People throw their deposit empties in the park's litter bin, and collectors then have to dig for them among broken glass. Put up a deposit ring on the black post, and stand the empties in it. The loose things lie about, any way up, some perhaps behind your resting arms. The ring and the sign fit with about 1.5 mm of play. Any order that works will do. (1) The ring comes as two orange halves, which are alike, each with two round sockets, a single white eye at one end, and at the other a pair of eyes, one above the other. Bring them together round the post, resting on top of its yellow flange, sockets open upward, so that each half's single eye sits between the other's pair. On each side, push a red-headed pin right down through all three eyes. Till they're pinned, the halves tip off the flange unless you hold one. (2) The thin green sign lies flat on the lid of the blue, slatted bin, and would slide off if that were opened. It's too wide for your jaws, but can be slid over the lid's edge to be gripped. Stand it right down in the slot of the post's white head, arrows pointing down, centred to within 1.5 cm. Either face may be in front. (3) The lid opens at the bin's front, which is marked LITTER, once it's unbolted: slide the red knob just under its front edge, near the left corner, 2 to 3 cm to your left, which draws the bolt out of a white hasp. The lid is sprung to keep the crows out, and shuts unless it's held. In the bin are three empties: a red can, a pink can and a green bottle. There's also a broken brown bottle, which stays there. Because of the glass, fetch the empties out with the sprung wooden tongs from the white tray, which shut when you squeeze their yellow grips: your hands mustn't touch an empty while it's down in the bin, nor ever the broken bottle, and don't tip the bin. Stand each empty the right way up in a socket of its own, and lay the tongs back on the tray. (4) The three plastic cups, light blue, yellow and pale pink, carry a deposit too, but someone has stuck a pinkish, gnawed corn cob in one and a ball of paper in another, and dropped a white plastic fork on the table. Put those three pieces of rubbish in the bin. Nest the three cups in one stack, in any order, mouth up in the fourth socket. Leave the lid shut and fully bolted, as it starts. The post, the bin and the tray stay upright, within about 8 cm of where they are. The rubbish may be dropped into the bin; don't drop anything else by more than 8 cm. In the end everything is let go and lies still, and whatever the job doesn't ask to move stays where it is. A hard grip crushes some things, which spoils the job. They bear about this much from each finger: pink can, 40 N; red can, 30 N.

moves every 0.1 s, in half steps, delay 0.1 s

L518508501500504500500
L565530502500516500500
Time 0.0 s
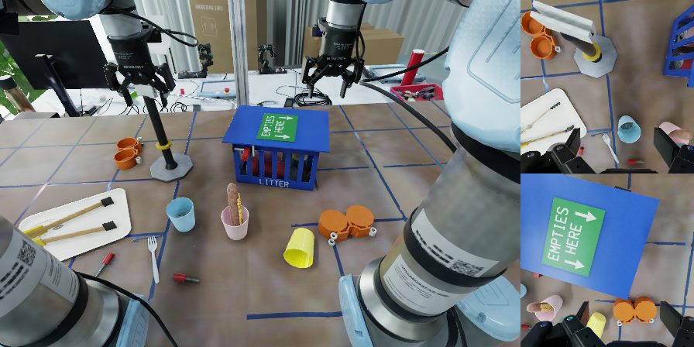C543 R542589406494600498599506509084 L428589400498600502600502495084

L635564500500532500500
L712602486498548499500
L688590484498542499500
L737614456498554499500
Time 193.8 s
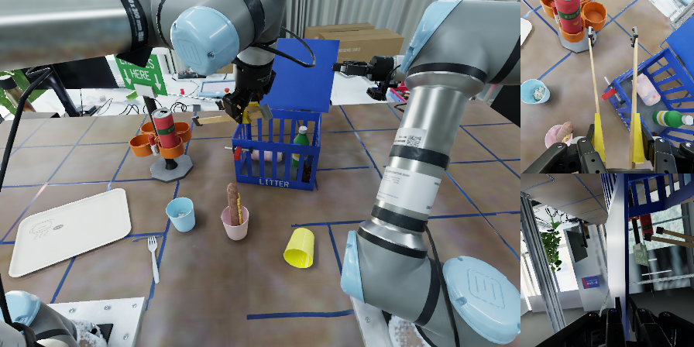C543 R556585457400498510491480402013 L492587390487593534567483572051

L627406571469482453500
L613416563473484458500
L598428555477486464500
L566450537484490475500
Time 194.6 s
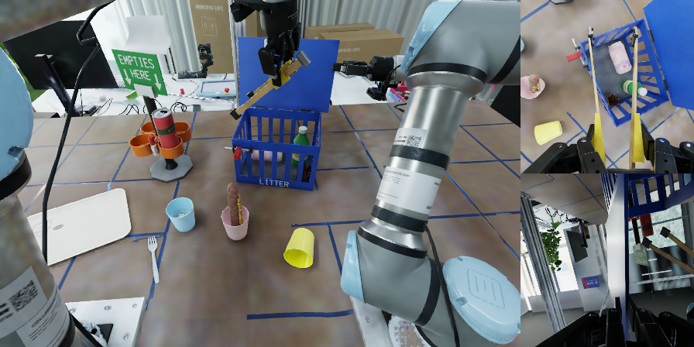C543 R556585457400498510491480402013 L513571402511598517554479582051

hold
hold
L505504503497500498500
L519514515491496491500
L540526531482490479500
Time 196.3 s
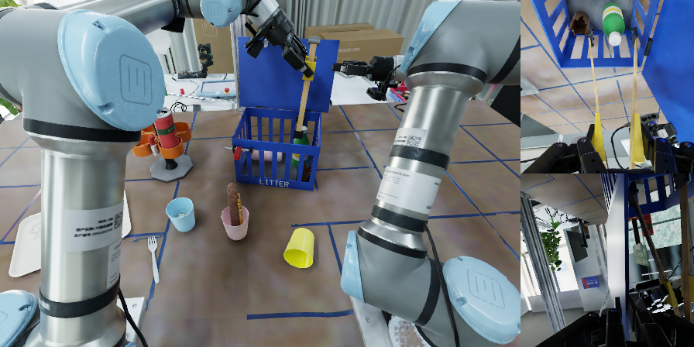C543 R556585457400498510491480402013 L536580433568572488519498598051

L502500508
hold
hold
hold
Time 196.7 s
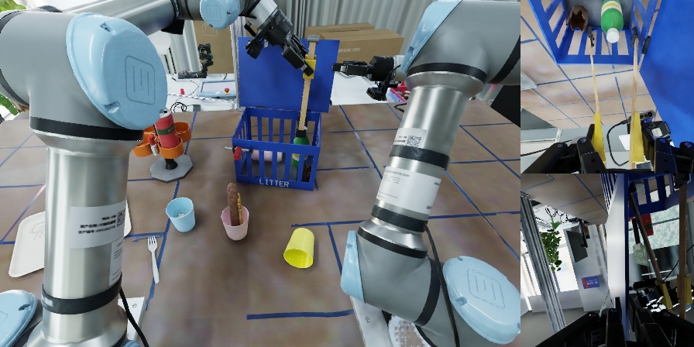C543 R556585457400498510491480402013 L537580434570571488518500598051

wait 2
L505508498
L510516499498498499500
L513526498
L513534498
L510538499
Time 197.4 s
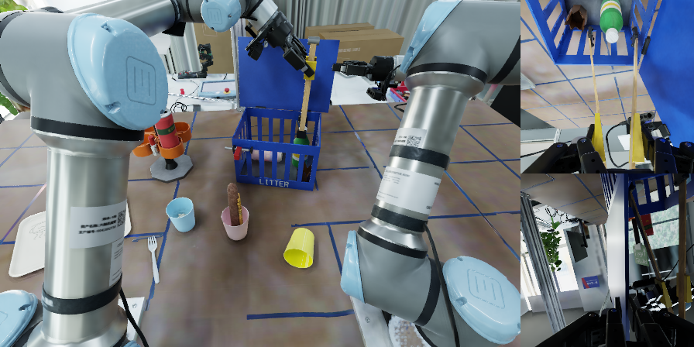C543 R556585457400498510491480402013 L538581435570571488517500599051

L505542498
L503542499
L501542498
L501534498
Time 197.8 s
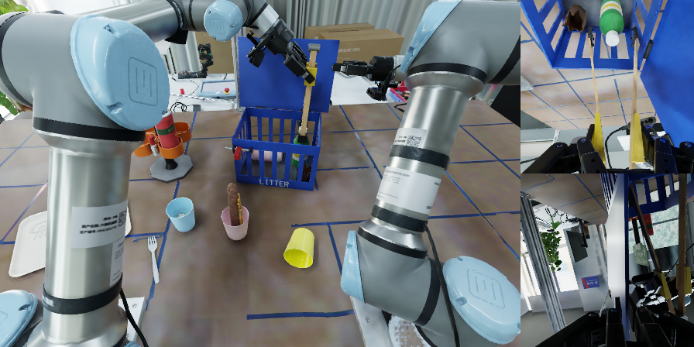C543 R556585457400498510491480402013 L538586435570570488517500599051

L501532498
L501530498
L501528498
L501526498
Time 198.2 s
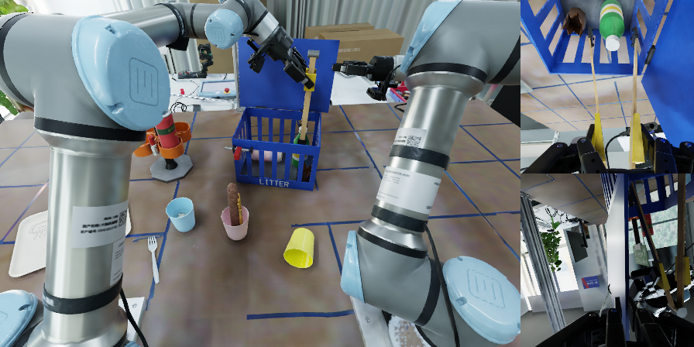C543 R556585457400498510491480402013 L538590435570570488517500599051

L501526498
L501524498
L501522498
L498520499
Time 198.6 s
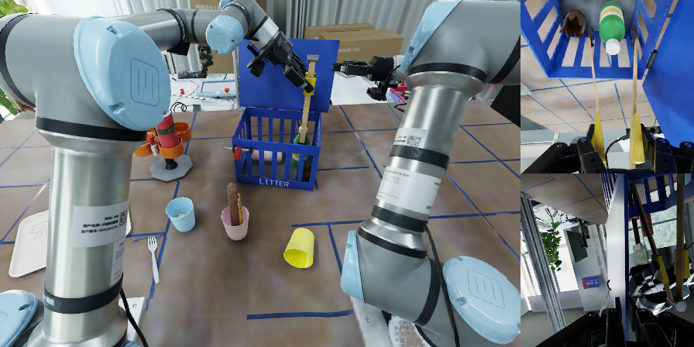C543 R556585457400498510491480402013 L538592435570570488517500599051

L498518499
L498518499
L500516500
L500514500
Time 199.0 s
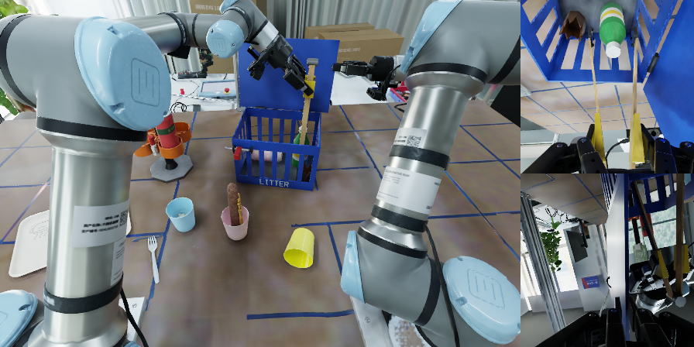C543 R556585457400498510491480402013 L538595435570570488517500599051

L500514500
L498512499
L498510499
L498510499
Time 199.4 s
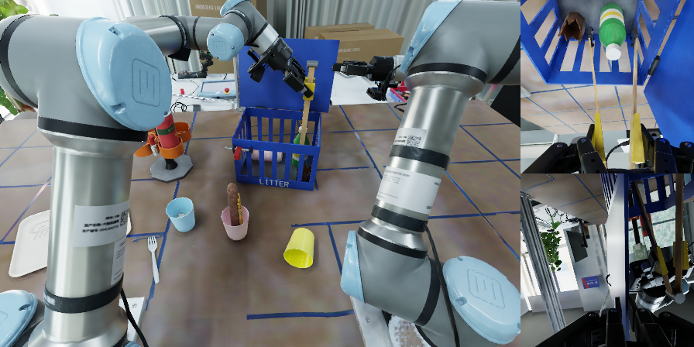C543 R556585457400498510491480402013 L538596435570570488517500599051

L498510499
L500510500
L500510500
L500510500
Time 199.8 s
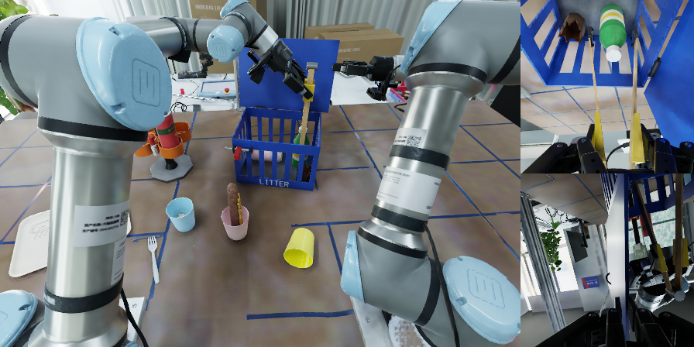C543 R556585457400498510491480402013 L538597434570570488517500599051

L500510500
L498510499
L498510499
L498508499
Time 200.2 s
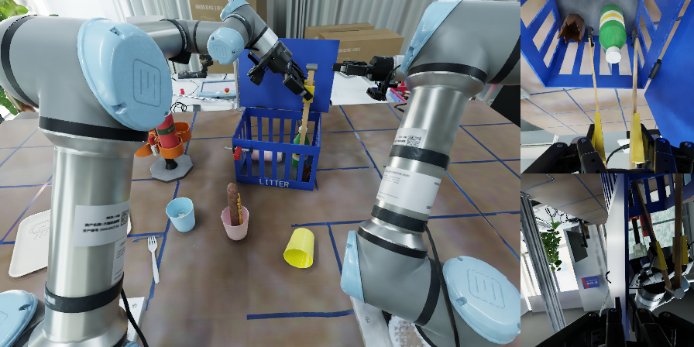C543 R556585457400498510491480402013 L538598435570570488517500599051

L500506500500498500460
L500504500500498500460
L500504500500498500460
hold
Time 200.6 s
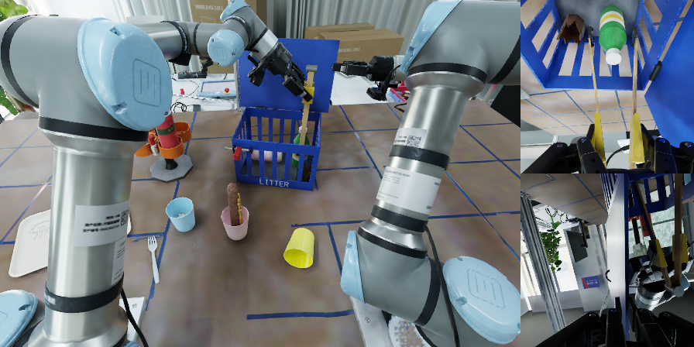C543 R556585457400498510491480402013 L538599435570570488516500599048

L498500499500500500460
L499498497500500500460
L499496497500500500460
L500496500500500500460
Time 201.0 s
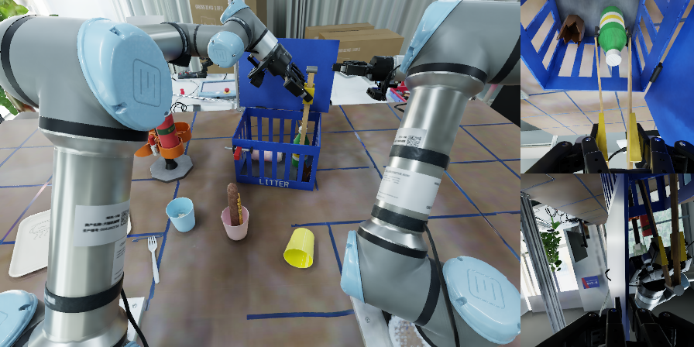C543 R556585457400498510491480402013 L538600435570570489516500599043

hold
hold
hold
hold
hold
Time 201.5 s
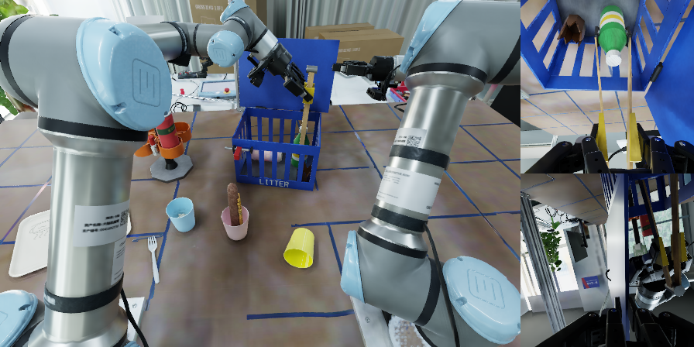C543 R556585457400498510491480402013 L538599434570570489516500599043

hold
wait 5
L500484500
L500464500
L498438499
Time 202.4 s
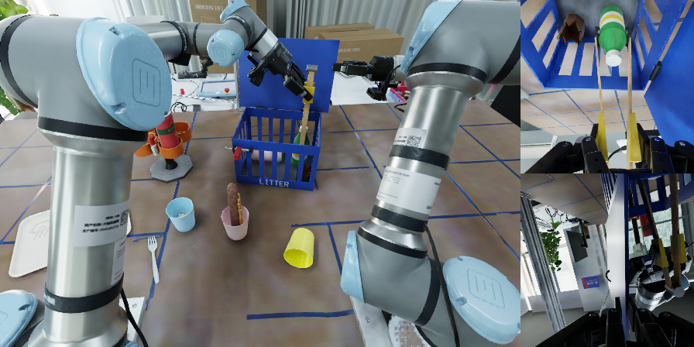C543 R556585457400498510491480402013 L538599435570570489516500599043

L497416498
L493380496
L491352495
L489330496
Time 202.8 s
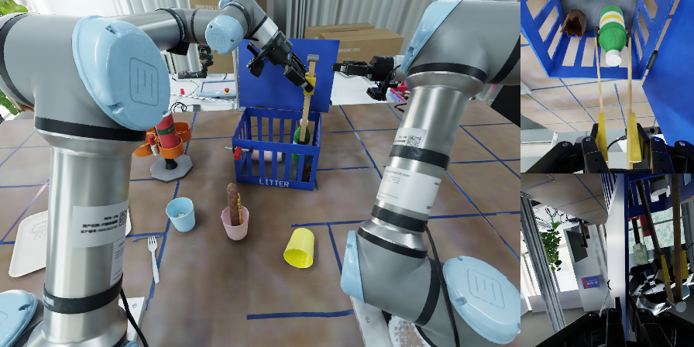C543 R556585457400498510491480402013 L538590435570570488516501599043

L487316495
L489354496
L482350495
L477346496
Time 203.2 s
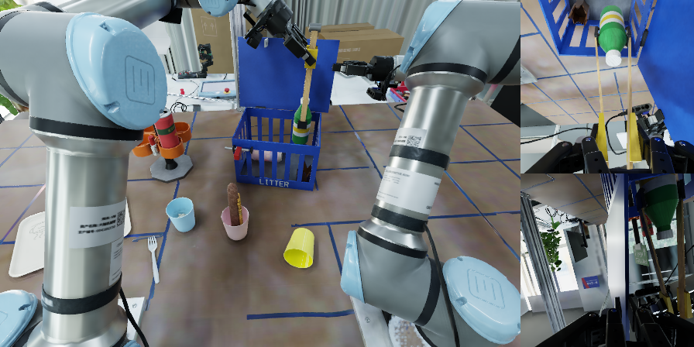C543 R556585457400498510491480402013 L537571434570570488516500599043

L452346500496498500490
L426350505490496501490
L415378508488494500490
L413402509487494502490
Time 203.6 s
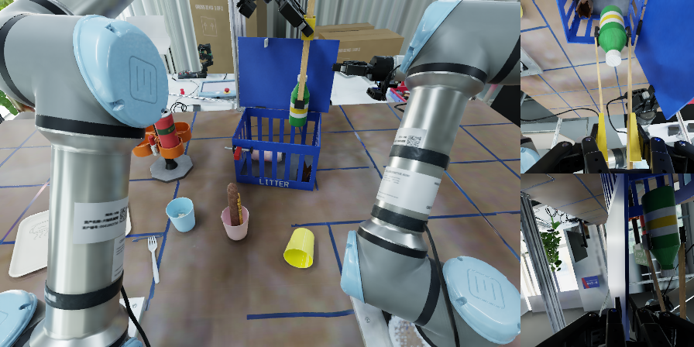C543 R556585457400498510491480402013 L532552435570570488515502599043

L433436506490496501490
L454462504493496501490
L474480501
L488490500
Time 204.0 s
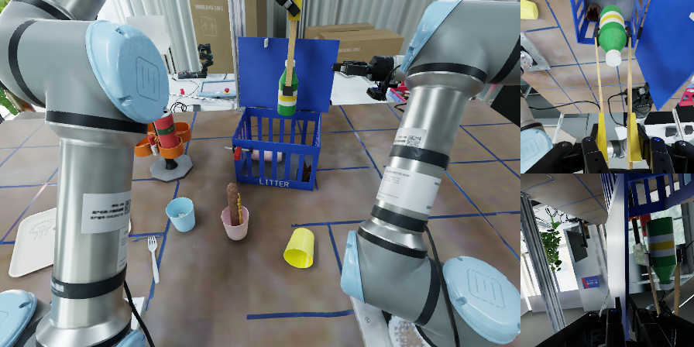C543 R556585457400498510491480402013 L523543436570570487513506599043

L496496500
L497498501
hold
L485502506
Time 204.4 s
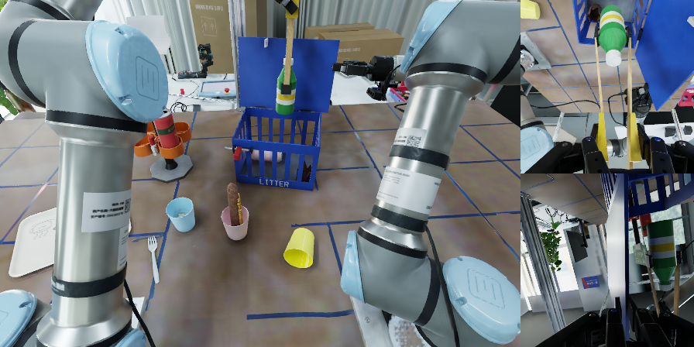C543 R556585457400498510491480402013 L522542436570570486512507599043

L444512522501500503490
L384526543
L315540561502500505490
L250552571503500506490
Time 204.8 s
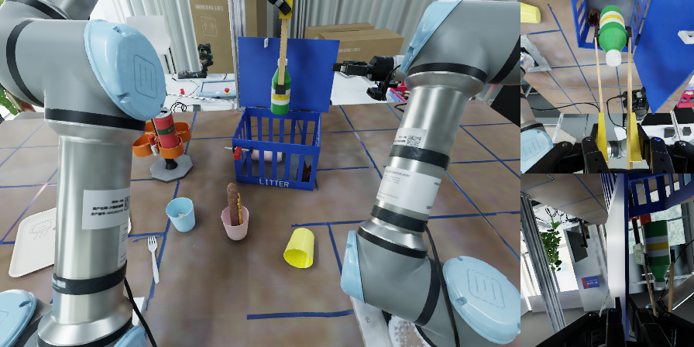C543 R556585457400498510491480402013 L516544438570570486512507599043

L289540554
L254544546
L227546533
L280536521
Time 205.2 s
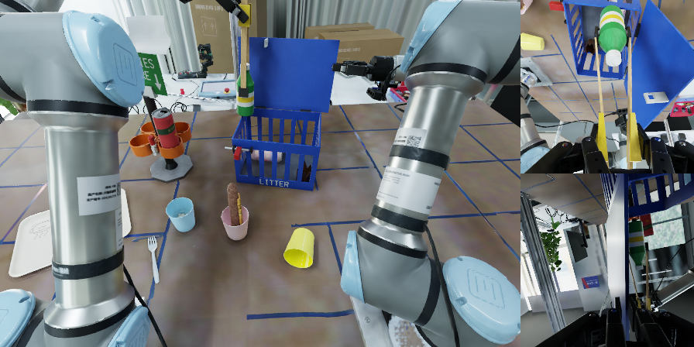C543 R556585457400498510491480402013 L488550446568572487512506599043

L254538509500502500490
L251534494499502497490
L249532481498502495490
L269528474498502495490
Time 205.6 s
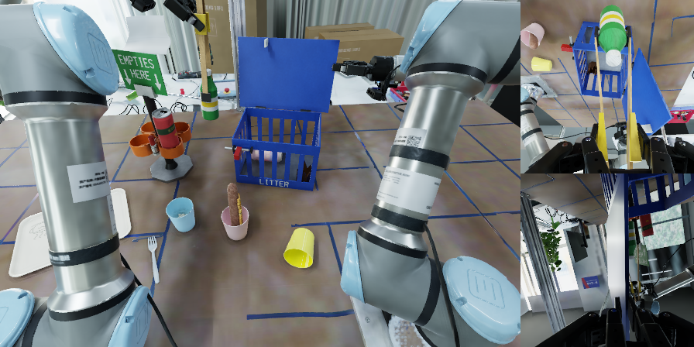C543 R556585457400498510491480402013 L458554448568572487512506599043

L320520473
L382512478
L431506484
L465502489
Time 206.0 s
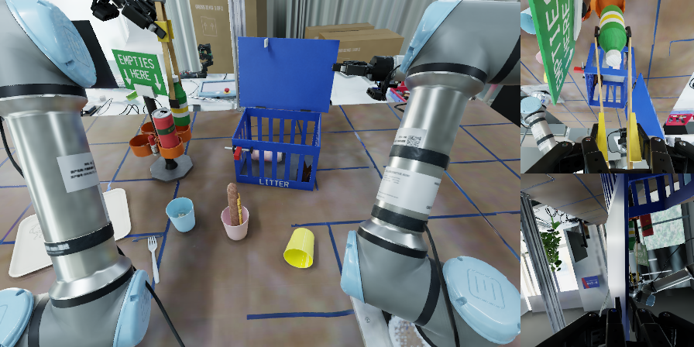C543 R556585457400498510491480402013 L435557446570570486513507599043

L485500494
L493500496
L497498496
hold
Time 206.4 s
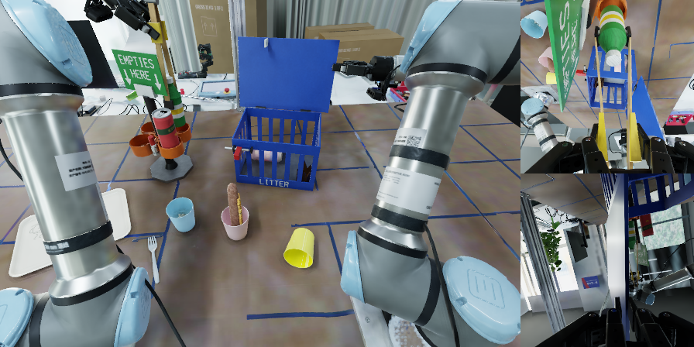C543 R556585457400498510491480402013 L432558445570570486513507599043

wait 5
L500510504499498497490
L499520506499496497490
L499520506
L499524506
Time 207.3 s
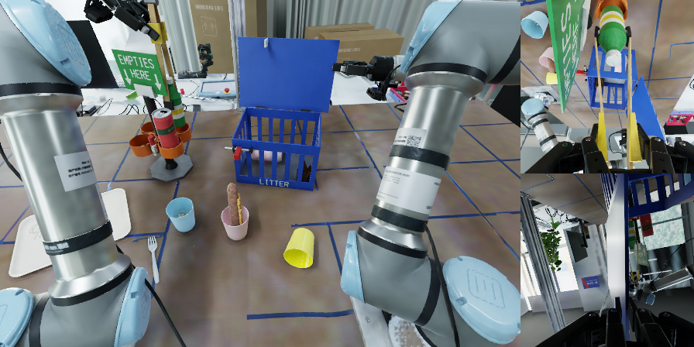C543 R556585457400498510491480402013 L432558445570570486513507599043

L497526505498496499490
L497524505
L498526503
L500524504
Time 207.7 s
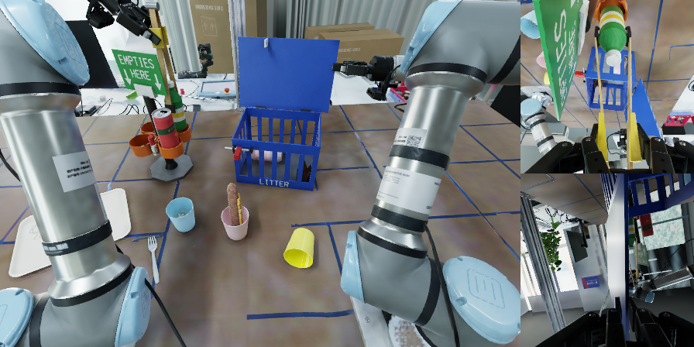C543 R556585457400498510491480402013 L432561445571569487511507599043

L500524504
L500522504
L501520503
L501518503
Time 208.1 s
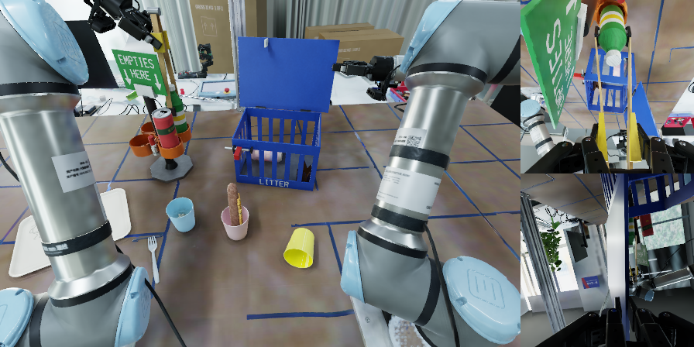C543 R556585457400498510491480402013 L432564446571569487511508599043

L501516503
L501514503
L501512503
L499512502
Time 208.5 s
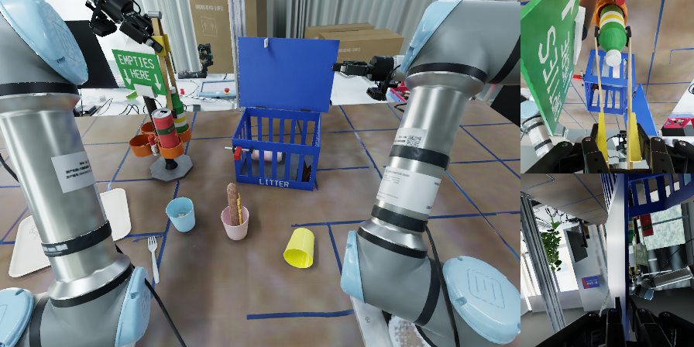C543 R556585457400498510491480402013 L432566446571569487511508599043

L500510500
L502510501
L502508501
L501508503
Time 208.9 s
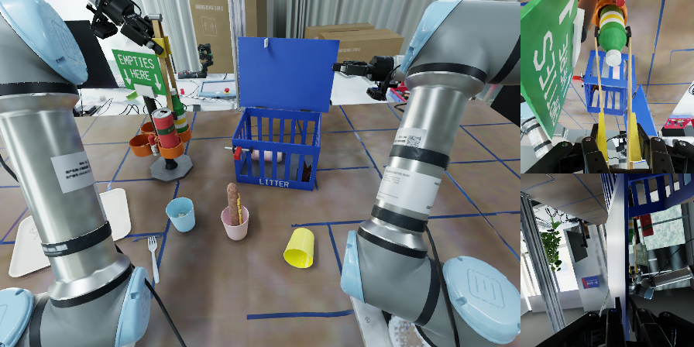C543 R556585457400498510491480402013 L432568446571569487511508599043

L501508503
L501508503497500501490
L502508501
L502510501
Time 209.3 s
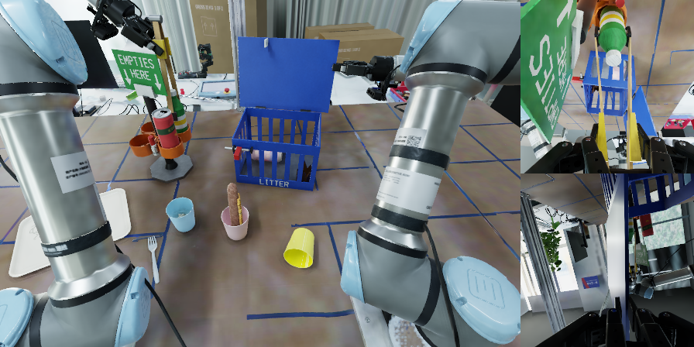C543 R556585457400498510491480402013 L432568446571569487511508599043

L501512503
L501512503
L501512503
L499512502
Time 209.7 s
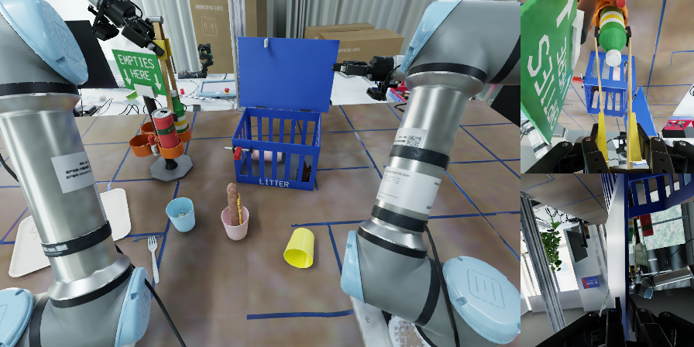C543 R556585457400498510491480402013 L432569446571569486511508599043

L499510502
L499508502
L499506502
L499504502
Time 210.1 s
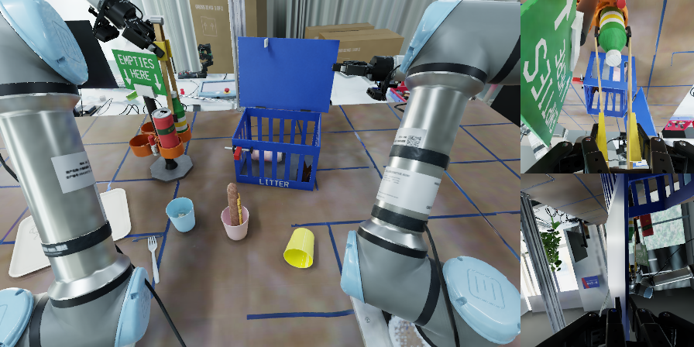C543 R556585457400498510491480402013 L432570446571569486511509599043

L499504502
hold
hold
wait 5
L500498500500500500514
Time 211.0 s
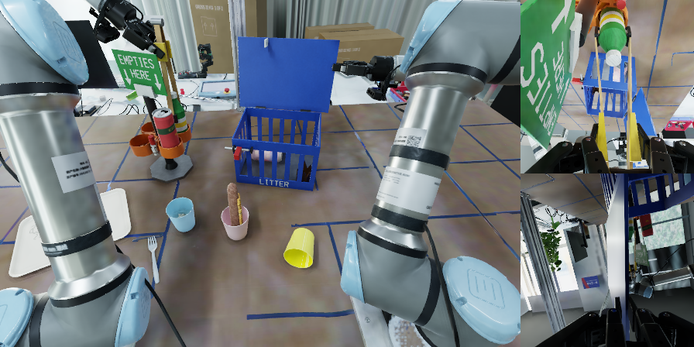C543 R556585457400498510491480402013 L432570446571569486511509599043

L500498500500500500508
L500498500500500500508
L500498500500500500508
L500500500500500500508
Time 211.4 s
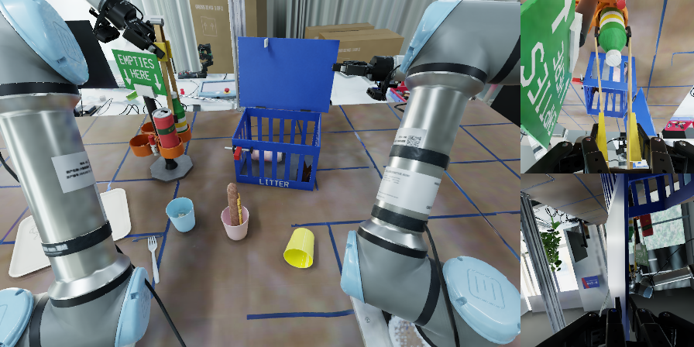C543 R556585457400498510491480402013 L432570446571569486511509599043

hold
hold
hold
hold
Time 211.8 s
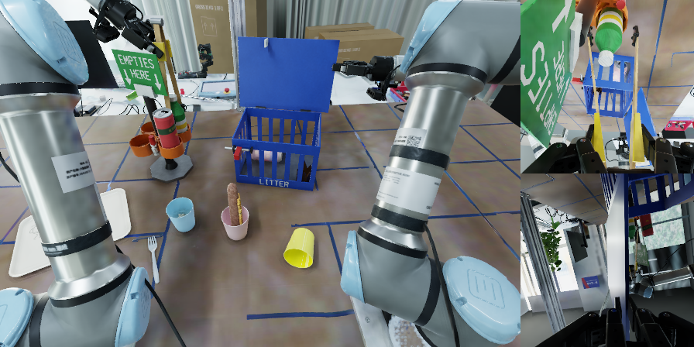C543 R556585457400498510491480402013 L432570446571569486511509599051

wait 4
L514482499
L530464500
L556430499
L579402498
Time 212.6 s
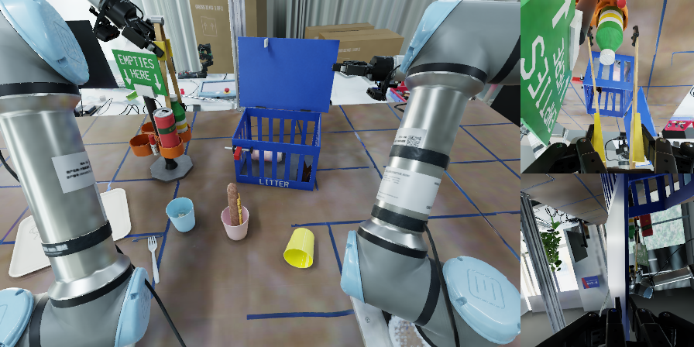C543 R556585457400498510491480402013 L433569446571569486511509599051

L597386474507502499500
L608380450513502498500
L612380423520504497500
L587404430518504496500
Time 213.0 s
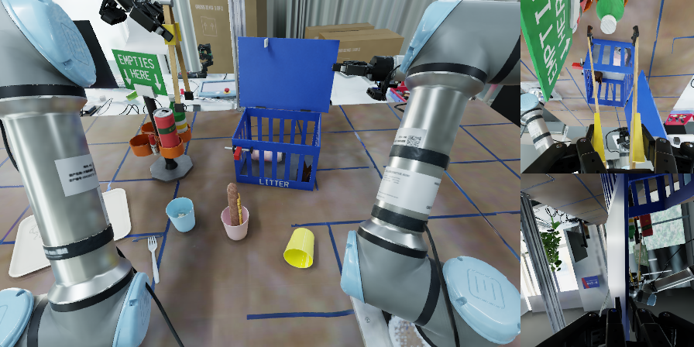C543 R556585457400498510491480402013 L441559445571569486511508599051

L585410417523506497500
L586412408524506495500
L594404397527506497500
L603398386528506495500
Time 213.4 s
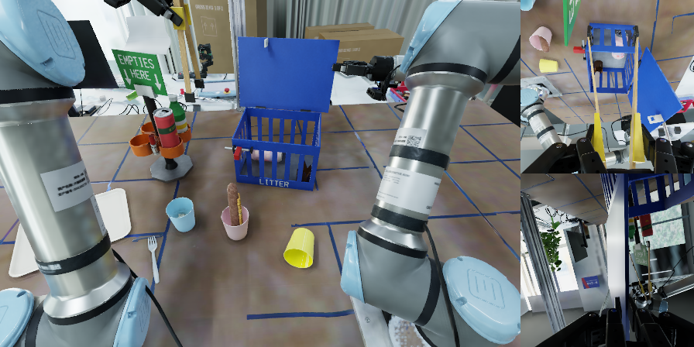C543 R556585457400498510491480402013 L454546435572569492513498599051

L580418410523506497500
L582418406523506497500
L583416404524506495500
L590408397525506496500
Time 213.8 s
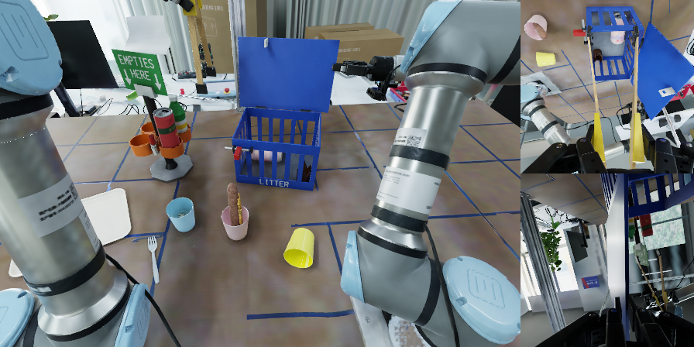C543 R556585457400498510491480402013 L465535423572569497516488598051

L586414404525506496500
L577422412523506497500
L554444436515504497500
L535464458510502499500
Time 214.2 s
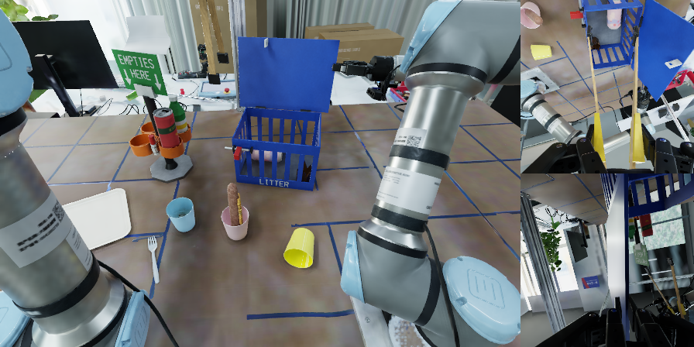C543 R556585457400498510491480402013 L474526412573568502518478596051

L521478475505502498500
L511488485
L507492492
L503494495
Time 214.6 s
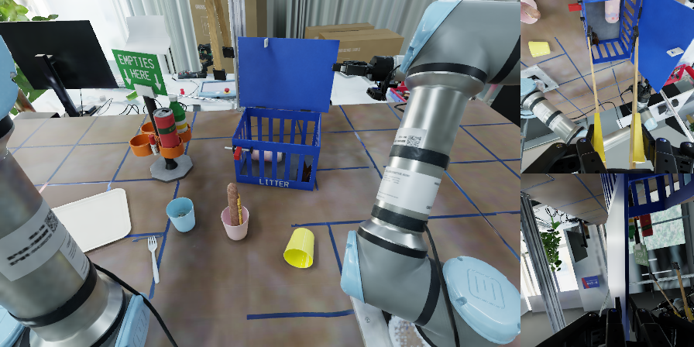C543 R556585457400498510491480402013 L477523409574567503518475595051

L502494497
L501496498
hold
L503506504
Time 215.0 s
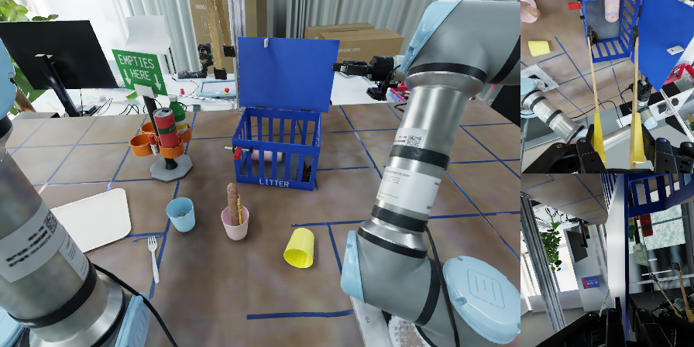C543 R556585457400498510491480402013 L478522408574567503519475595051

L507528520
L516560541
L528600564
L541644582
L554680592
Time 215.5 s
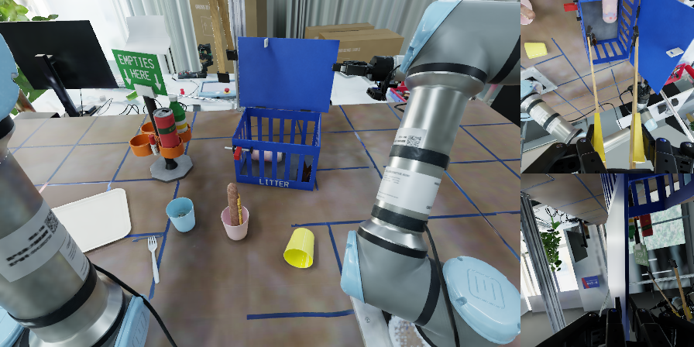C543 R556585457400498510491480402013 L480527412574567504519474595051

L565712593
L574736585
L560690561
L563698547
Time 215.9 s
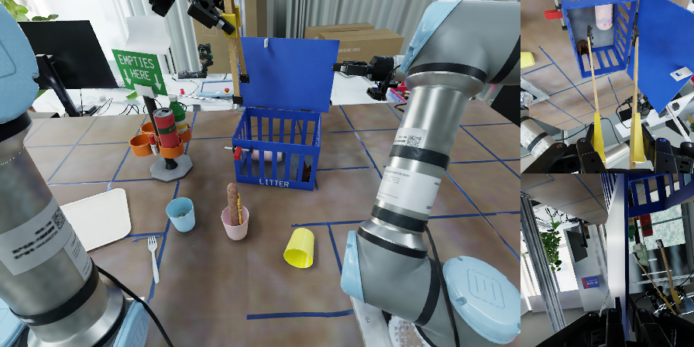C543 R556585457400498510491480402013 L487550423574567504519474595051

L567702533
L571714521
L571714508
L565698498
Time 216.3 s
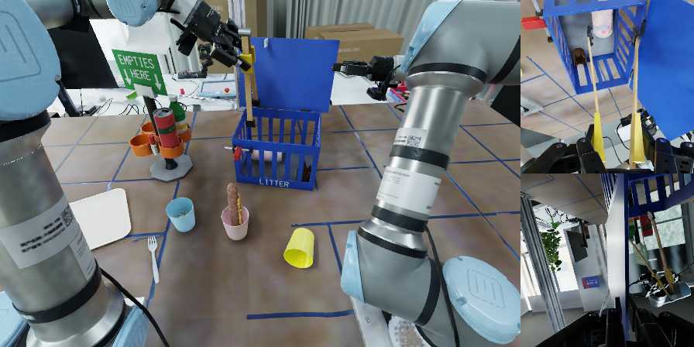C543 R556585457400498510491480402013 L495574427574567504519474595051

L554668489
L539628487
L526586490
L516552493
